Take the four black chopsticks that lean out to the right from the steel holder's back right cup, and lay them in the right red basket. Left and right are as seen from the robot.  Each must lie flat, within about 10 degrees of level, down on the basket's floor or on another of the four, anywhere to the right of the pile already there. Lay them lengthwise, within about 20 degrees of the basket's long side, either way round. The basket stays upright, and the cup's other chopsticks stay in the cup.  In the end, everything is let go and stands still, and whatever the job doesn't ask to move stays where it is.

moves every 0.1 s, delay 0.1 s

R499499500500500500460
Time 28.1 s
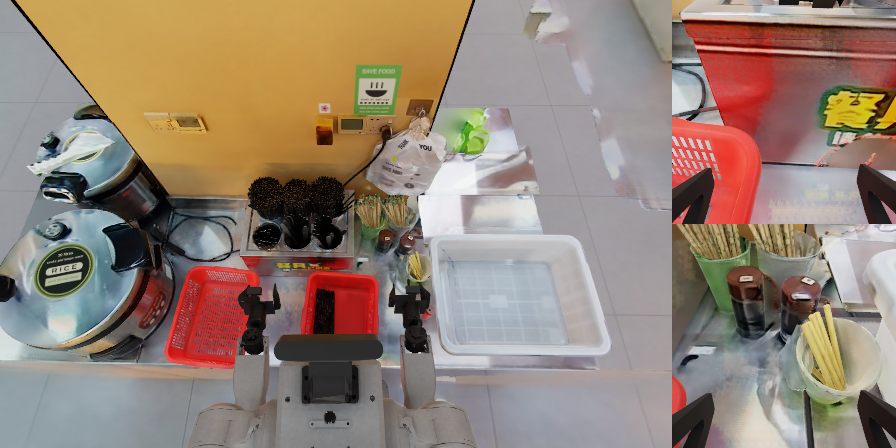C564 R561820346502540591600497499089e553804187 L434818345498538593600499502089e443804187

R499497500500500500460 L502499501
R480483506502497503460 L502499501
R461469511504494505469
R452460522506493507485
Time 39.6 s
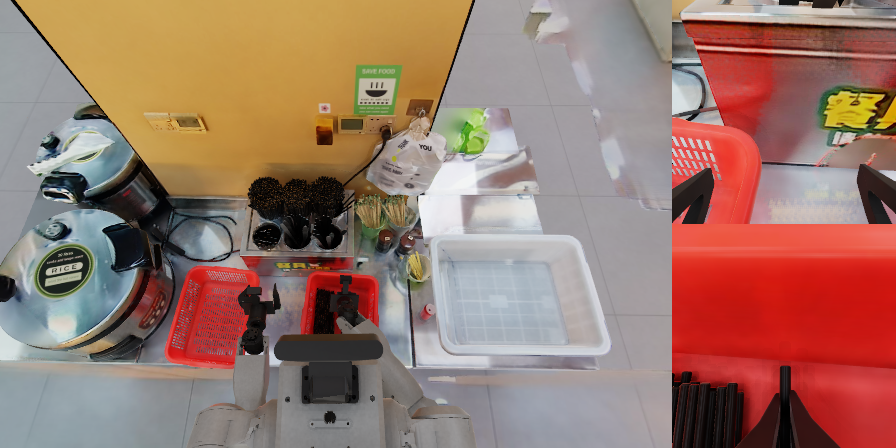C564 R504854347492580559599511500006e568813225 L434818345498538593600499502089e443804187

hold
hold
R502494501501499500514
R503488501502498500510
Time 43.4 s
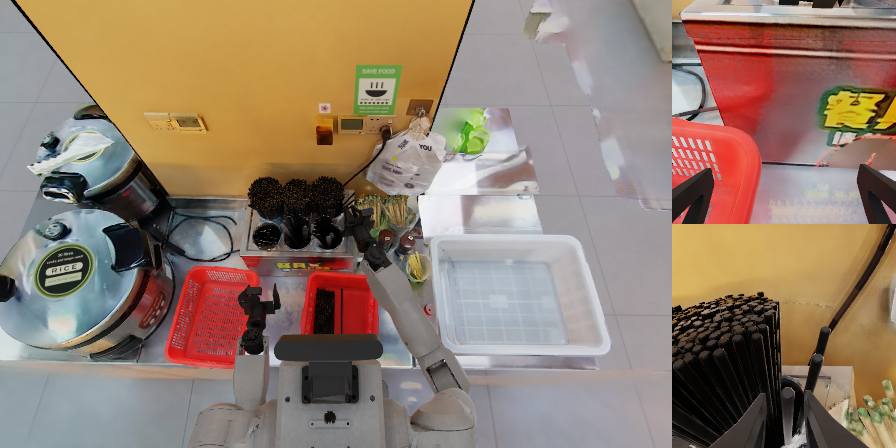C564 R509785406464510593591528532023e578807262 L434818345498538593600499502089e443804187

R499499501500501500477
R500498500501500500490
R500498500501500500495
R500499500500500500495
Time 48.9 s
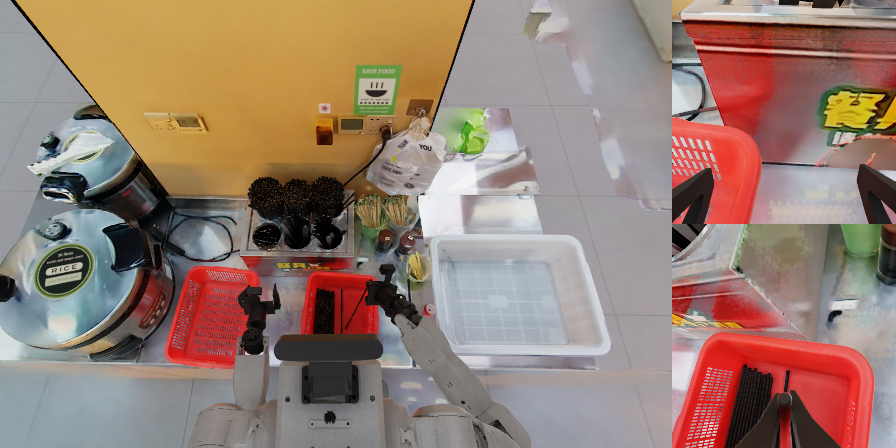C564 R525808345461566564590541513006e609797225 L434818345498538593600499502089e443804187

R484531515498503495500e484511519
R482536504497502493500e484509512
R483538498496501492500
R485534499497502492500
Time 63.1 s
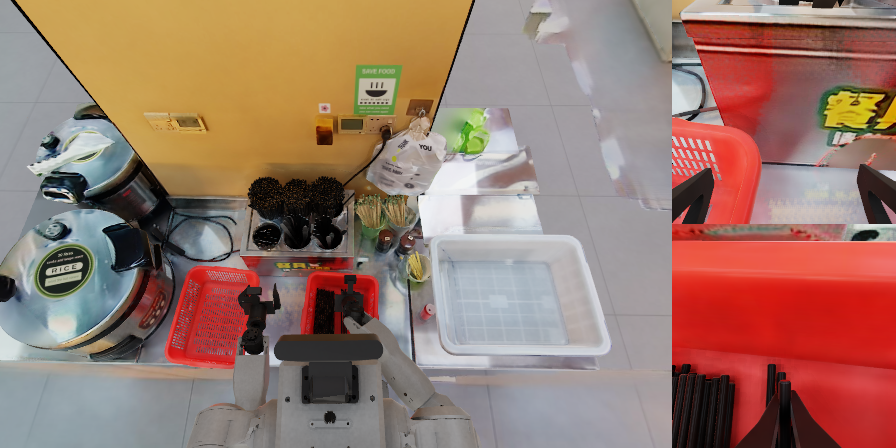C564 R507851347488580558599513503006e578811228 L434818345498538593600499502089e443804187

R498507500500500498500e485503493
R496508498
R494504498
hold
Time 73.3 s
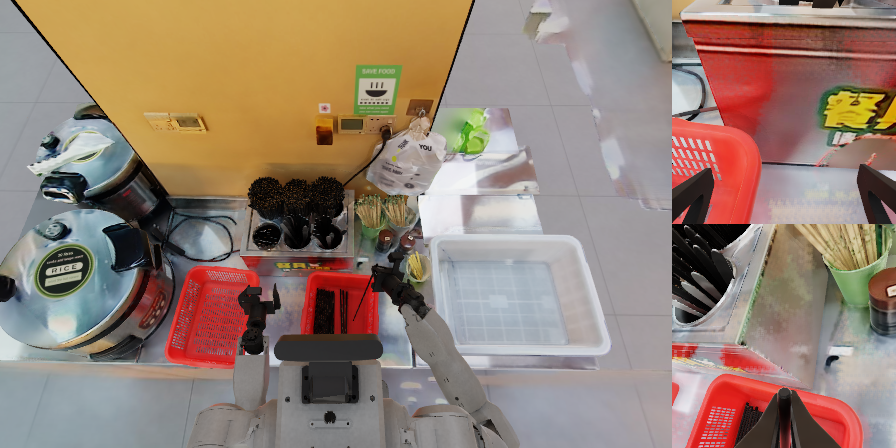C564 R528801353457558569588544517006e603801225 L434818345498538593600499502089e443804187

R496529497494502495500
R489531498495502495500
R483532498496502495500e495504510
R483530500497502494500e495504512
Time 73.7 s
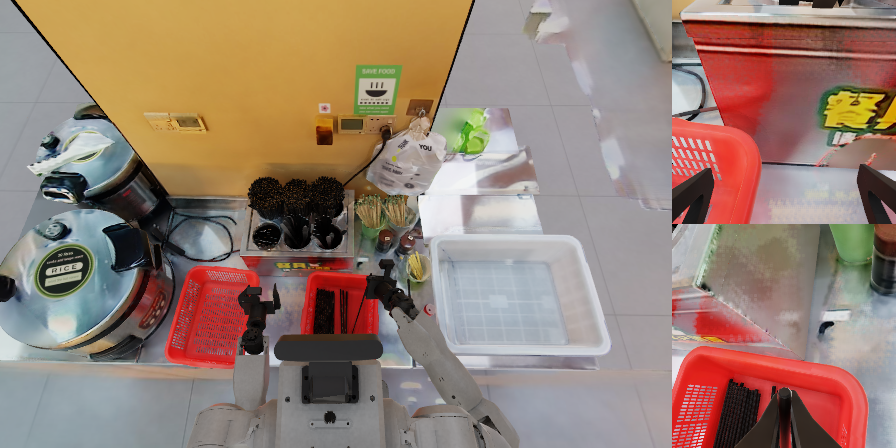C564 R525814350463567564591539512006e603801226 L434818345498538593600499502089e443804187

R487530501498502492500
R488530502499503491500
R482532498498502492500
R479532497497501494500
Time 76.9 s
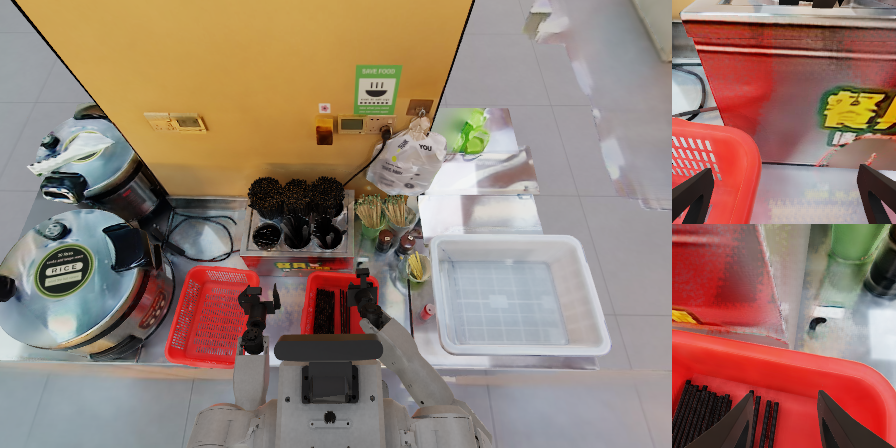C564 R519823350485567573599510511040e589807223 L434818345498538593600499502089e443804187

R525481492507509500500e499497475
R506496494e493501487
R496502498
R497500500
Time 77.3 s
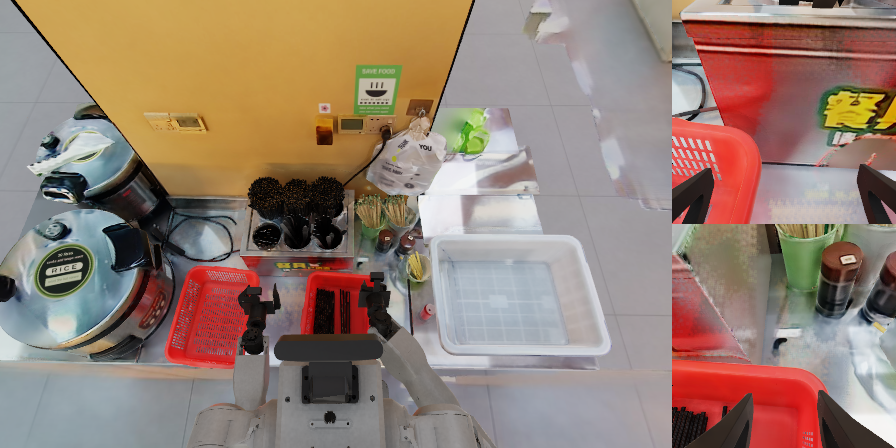C564 R528815348494559580600509501040e591805216 L434818345498538593600499502089e443804187

hold
hold
hold
hold
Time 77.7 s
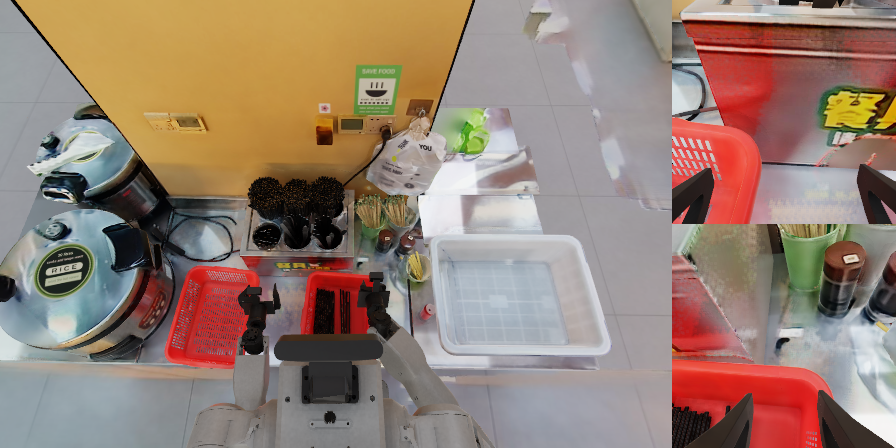C564 R527815348493559580600509502040e590805216 L434818345498538593600499502089e443804187

hold
hold
hold
hold
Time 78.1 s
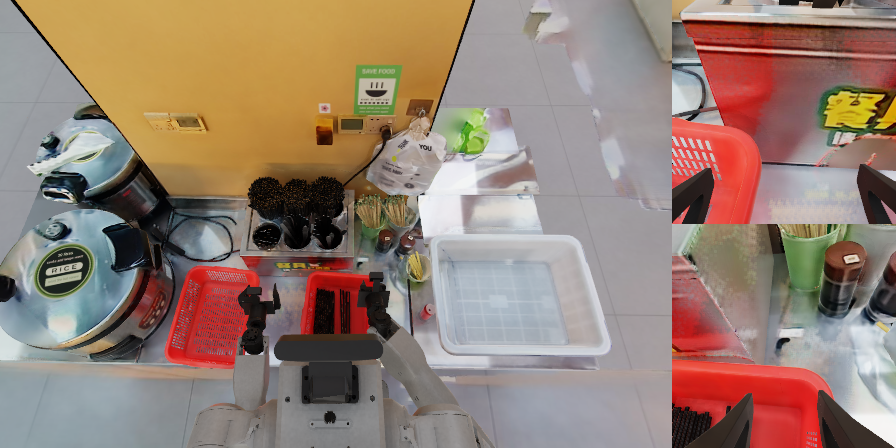C564 R527815348493559580600509502040e590806216 L434818345498538593600499502089e443804187

hold
hold
hold
hold
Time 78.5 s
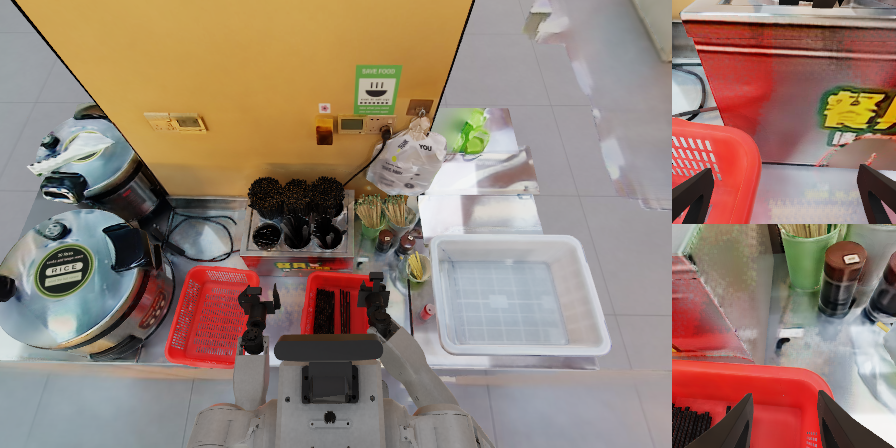C564 R527815348493559580600510502040e590806216 L434818345498538593600499502089e443804187

done
